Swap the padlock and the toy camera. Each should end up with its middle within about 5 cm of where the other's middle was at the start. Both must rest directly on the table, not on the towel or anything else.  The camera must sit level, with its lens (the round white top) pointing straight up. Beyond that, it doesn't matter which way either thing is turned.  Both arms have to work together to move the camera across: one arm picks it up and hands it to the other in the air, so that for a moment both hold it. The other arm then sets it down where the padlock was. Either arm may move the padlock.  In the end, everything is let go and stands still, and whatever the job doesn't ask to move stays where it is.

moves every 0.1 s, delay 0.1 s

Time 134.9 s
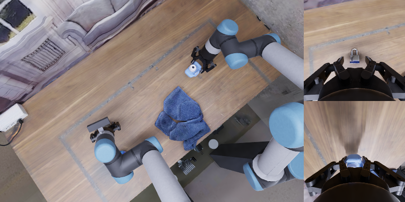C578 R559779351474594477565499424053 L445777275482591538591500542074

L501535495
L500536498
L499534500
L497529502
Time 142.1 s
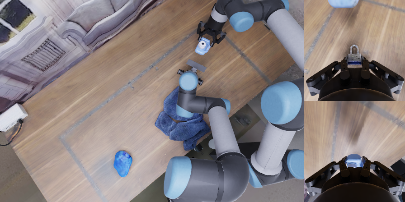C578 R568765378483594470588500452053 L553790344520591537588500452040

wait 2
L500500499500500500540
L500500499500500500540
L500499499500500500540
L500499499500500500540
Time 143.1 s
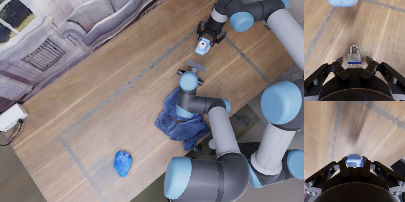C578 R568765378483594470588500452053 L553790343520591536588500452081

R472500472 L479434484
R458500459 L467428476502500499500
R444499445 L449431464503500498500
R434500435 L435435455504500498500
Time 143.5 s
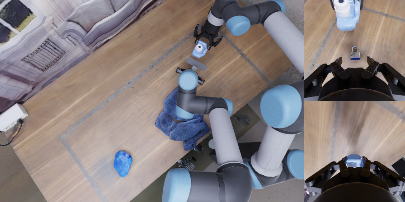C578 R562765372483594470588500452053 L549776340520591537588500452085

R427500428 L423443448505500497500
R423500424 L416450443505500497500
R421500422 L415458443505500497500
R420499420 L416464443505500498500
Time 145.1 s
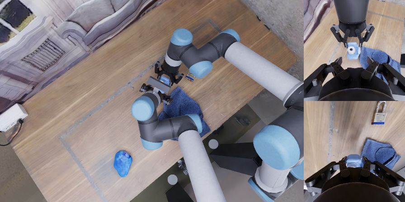C578 R517766328483594470588500452053 L510754314524587543588500452085

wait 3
L502505504
L503510508500499500500
L504520513500498500500
L506528518
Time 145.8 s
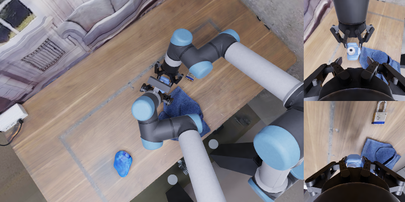C578 R517766328483594470588500452053 L510754314524587544588500452085

L506530518
L506528517
L505524514
L504521512
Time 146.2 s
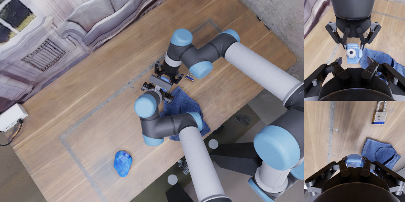C578 R517766328483594470588500452053 L512760318523587544589500454085

L503516509500499500460
L502511507500499500460
L501507504500499500460
L501505503
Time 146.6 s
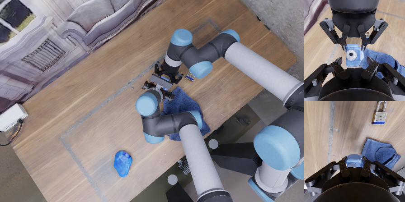C578 R517766328483594470588500452053 L513764320523587544589500454079

L500504502500500500460
L500503502500500500460
L500503502500500500460
L500503501500500500460
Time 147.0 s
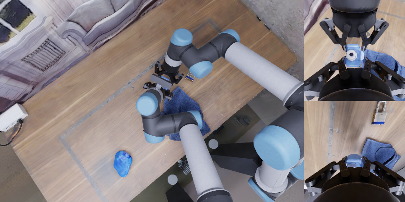C578 R517766328483594470588500452053 L513764320523587544589500455056

L500503501500500500460
L500503501
L500503501
L500503501
L500503501
L500503501
L500503501
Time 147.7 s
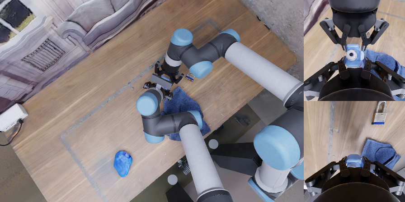C578 R517766329483594470588500452053 L513764321523587545589500454056

L500503501
L500503500
L500503500
L500503500
L500503500
L500503500
L500503500
L500503500
L500503500
L500503500
L500503500
R500500499500500500533 L500503500
R500500499500500500533 L500503500
R500499499500500500533 L500503500
R500499499500500500533 L500503500
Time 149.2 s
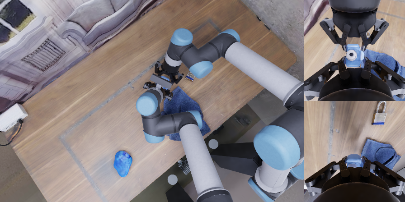C578 R517766329483594470588500452054 L513764321523586545589500454056

R503494505500500500530 L500503500
R507489511500500499515 L500502500
R513477524 L496502492
R519466536 L492501484
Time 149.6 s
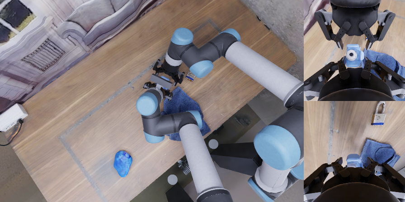C578 R518765329483594470588500452085 L513765321523587544589500455056

R520464538 L478501466
R519465536 L465499450
R514474527 L446499439
R509482518 L431498433
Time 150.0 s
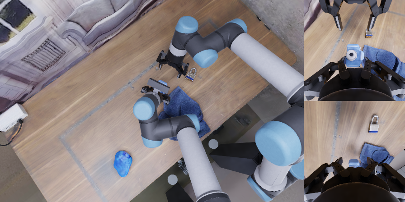C578 R522757337484594470588499452085 L509766314523587544589500454056

R505489511 L418499434
R503494506 L409499436
R502496504 L403500440
R501498502 L399500444
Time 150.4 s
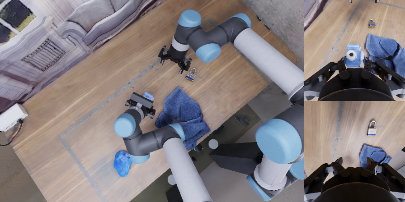C578 R524754340484594470588499452085 L490766299523587544589500454056

L397503447
L395507449
L400519453
L404530455
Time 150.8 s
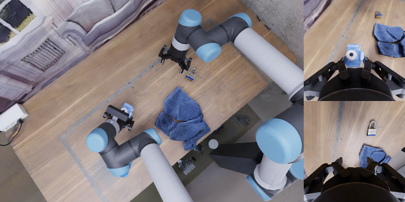C578 R524754341484594470588499452085 L466767287523587544589500454056

L423544464
L440556472
L461555481
L477550489
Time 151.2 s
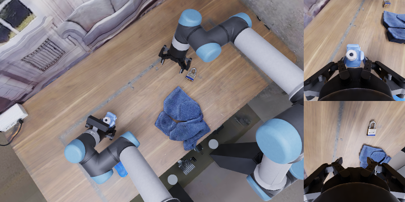C578 R524754341484594470588499452085 L447777278523587544589500454056

L487540494
L493531497
L496520498
L498512498
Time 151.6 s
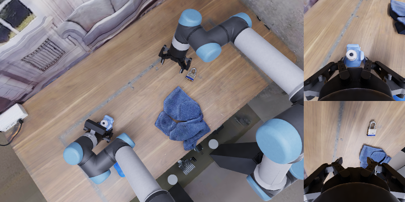C578 R524754341484594470588500452085 L443788277523587544589500454056

L499507498
L499504498
L499502498
L499501498
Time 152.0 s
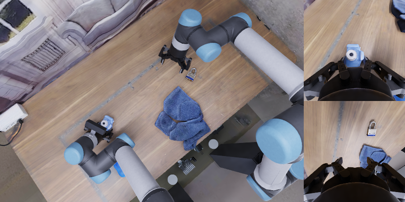C578 R524754341484594470588500452085 L443790277523587544589500454056

L499500498
L499500498
L499500498
hold
hold
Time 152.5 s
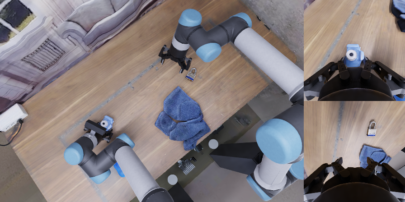C578 R524754341484594470588500452085 L442790276523587544589500454056

hold
hold
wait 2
L501500500500500500529
L501499500500500500529
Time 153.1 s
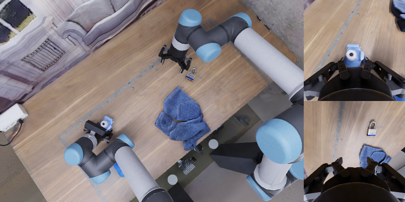C578 R524754341484594470588500452085 L442790276523587544589500455056

L501499500500500500529
L500499500500500500529
L499490498500500500527
L497482496500500500511
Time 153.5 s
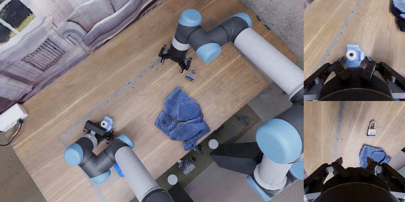C578 R524754341484594470588500452085 L442790276523587544589499455079

L494462490
L491444485
L488429480
L487419478
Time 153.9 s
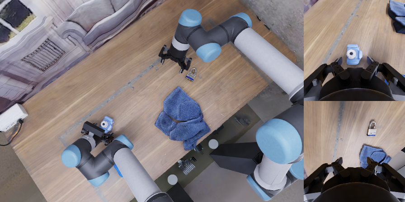C578 R524754341484594470588500452085 L442784273524587544589499455085

L488426480
L489435483
L492454489
L495469493
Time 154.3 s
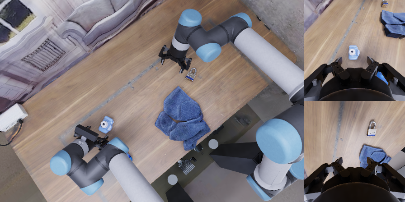C578 R524754341484594470588500452085 L439768268524587544589499455085

L497481497
L498488499
L498491501
L498493501
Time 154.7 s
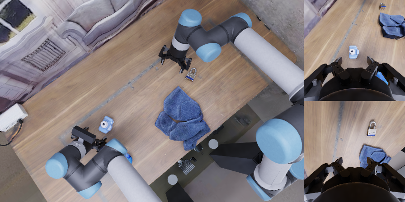C578 R524754341484594470588500452085 L438763267524587544589499455085

L498494501
L498495501
L499496501
L499496501
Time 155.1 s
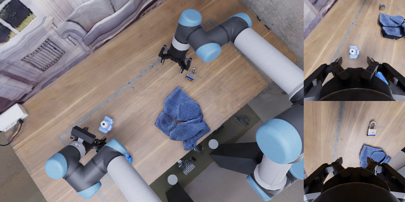C578 R524754341484594470588500452085 L438762267523587544589499455085

L499497501
L499497501
L499497501
L499497501
L499497501
L499497501
L499498501
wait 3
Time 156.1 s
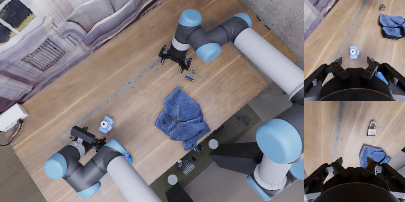C578 R524754341484594470588500452085 L438761267523587544589500455085

hold
hold
hold
hold
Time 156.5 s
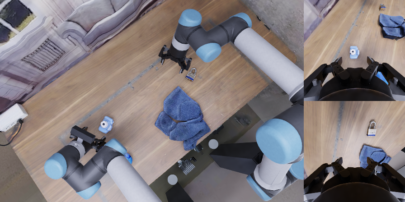C578 R524754341484594470588500452085 L438761267523587544589500455085

hold
hold
hold
hold
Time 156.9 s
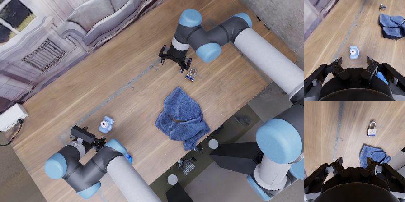C578 R524754341484594470588500452085 L438761267523587544589500455085

hold
hold
hold
hold
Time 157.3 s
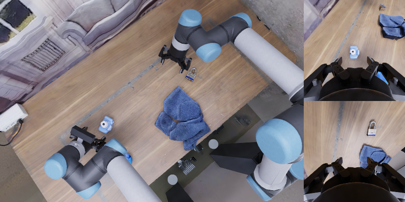C578 R524754341484594470588500452085 L438761267523587544589500455085

done
